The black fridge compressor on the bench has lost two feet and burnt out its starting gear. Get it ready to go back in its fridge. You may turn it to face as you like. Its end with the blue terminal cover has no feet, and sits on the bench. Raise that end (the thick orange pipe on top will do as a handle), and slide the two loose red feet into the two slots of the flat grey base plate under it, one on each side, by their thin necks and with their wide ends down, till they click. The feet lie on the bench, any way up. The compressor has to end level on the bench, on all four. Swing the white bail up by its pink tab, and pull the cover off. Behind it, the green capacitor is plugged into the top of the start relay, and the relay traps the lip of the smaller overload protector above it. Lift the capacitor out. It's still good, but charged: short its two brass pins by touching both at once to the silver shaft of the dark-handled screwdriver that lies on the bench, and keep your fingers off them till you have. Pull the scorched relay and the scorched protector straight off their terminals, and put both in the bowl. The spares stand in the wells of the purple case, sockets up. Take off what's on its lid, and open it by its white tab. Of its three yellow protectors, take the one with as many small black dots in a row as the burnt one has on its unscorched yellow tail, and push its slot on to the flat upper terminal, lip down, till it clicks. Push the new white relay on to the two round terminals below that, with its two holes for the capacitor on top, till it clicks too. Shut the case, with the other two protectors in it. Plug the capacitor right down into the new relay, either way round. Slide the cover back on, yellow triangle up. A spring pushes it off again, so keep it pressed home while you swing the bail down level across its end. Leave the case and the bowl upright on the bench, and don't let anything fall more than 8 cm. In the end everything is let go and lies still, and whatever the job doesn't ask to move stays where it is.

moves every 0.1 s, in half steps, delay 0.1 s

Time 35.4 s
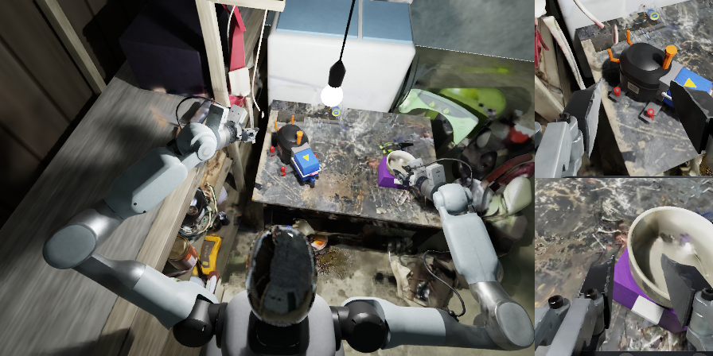C558 R635754419483562577594486532034e653714270 L492696424538561569587502450050e398661308

L490548493488500503500
L493546492488500503500
L492546494488498503500
L491546492488498503500
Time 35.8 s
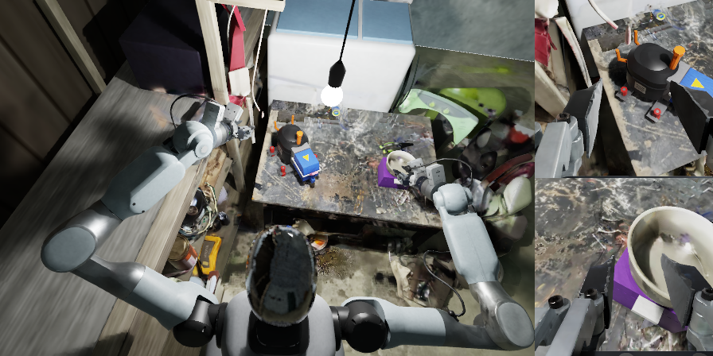C558 R635754419483562577594486532034e653714270 L490696424537562569587503451050e399659306

L494534493492500502500
L497522497
L499512498
L499506498
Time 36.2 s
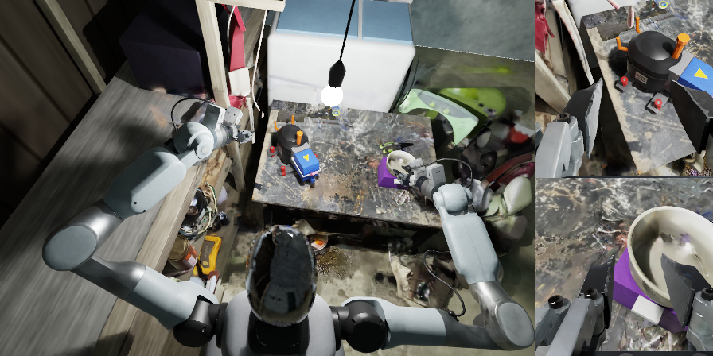C558 R635754419483562577594486532034e653714270 L489701424536565567587502452050e399659306

L499504498
hold
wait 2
R495522518
R488544537
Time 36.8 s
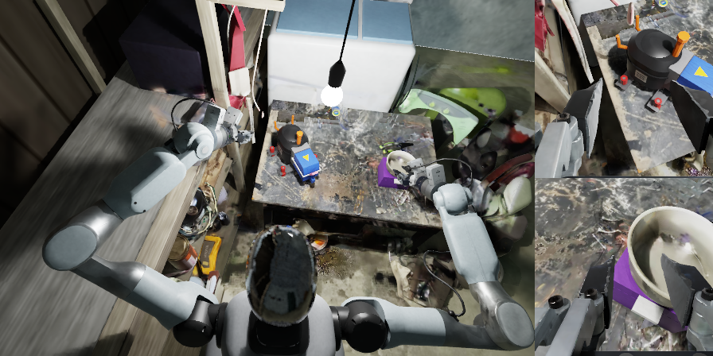C558 R635754419483562577594486532034e653714270 L489701423536565567587502451050e399659306

R487560541
R491558542
R495548539
R498540536
